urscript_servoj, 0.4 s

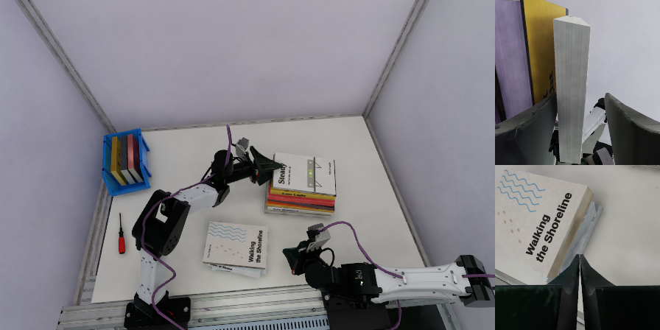R joints 82 34 15 -14 47 55, 130 -104 115, 80 48 -38, 29 -84 -46, 0. L joints -34 120 72 44 39 -84, 380 -102 196, 30 -95 -6, -3 -7 100, 44. Camera -101 14 976, 54 -2 -84, -7 -100 -2
servoj([1.4393, 0.5951, 0.2553, -0.2407, 0.8152, 0.9686]) # right
rq_move(255) # right
servoj([-0.5890, 2.0959, 1.2517, 0.7636, 0.6866, -1.4692]) # left
rq_move(125) # left

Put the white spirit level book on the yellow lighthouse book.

servoj([-0.6188, 2.0177, 1.3646, 0.3220, 0.5894, -1.2144]) # left
rq_move(80) # left
